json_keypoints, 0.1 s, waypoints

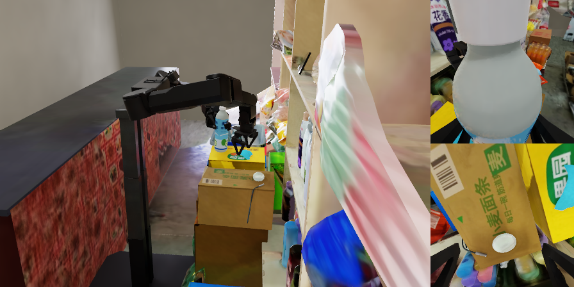R 430 -83 326, -9 4 -100, 39 92 0, 99. L 319 37 391, 42 -86 -28, -90 -44 2, 61. Camera 488 -1763 964, -10 93 -34, 99 11 0
{"right": {"points": [440.7, -87.8, 445.5, 406.6, -137.8, 326.0, 453.6, -28.4, 326.1]}, "left": {"points": [268.5, 140.5, 425.0, 282.5, 19.1, 392.2, 354.8, 54.6, 390.6]}}

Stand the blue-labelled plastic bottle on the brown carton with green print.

{"right": {"points": [438.3, -140.7, 456.4, 404.8, -192.3, 337.3, 451.2, -82.1, 336.5]}, "left": {"points": [276.5, 93.9, 429.1, 295.1, -25.6, 398.5, 357.1, 3.5, 399.0]}}
